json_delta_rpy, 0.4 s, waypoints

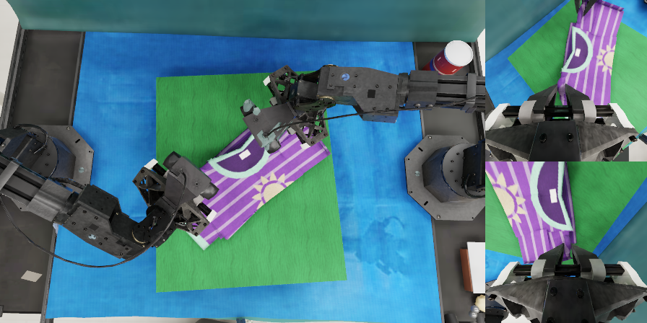R 94 -59 154, 11 21 -97, 82 54 21, 11. L -39 115 158, 60 -32 -74, -62 -77 -17, 11. Camera -157 33 816, 23 -2 -97, 2 -100 2

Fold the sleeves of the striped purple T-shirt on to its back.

{"right": {"position": {"x": -31.9, "y": -25.7, "z": 109.9}, "rotation": {"roll": 16.6, "pitch": 9.3, "yaw": -5.7}, "grip": 0.00}, "left": {"position": {"x": -0.3, "y": 5.3, "z": 108.6}, "rotation": {"roll": -6.2, "pitch": -1.9, "yaw": -16.3}, "grip": 0.00}}
